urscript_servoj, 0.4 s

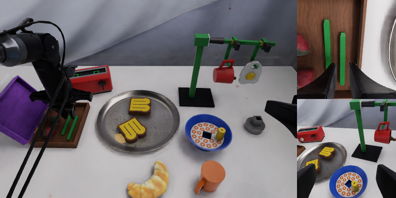R joints -25 54 -24 82 57 -92, 268 -253 242, 82 47 -33, 41 -88 -24, 75. L joints -11 123 -94 -1 66 -5, 423 233 62, 1 0 -100, -3 -100 0, 16. Camera 17 -5 497, 73 0 -68, -1 -100 -1
servoj([-0.4414, 0.9474, -0.4187, 1.4236, 0.9947, -1.6028]) # right
rq_move(63) # right
servoj([-0.1943, 2.1443, -1.6471, -0.0261, 1.1526, -0.0910]) # left
rq_move(215) # left

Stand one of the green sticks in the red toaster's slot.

rq_move(60) # right
servoj([-0.1964, 2.1798, -1.5860, -0.0234, 1.0575, -0.0839]) # left
rq_move(212) # left
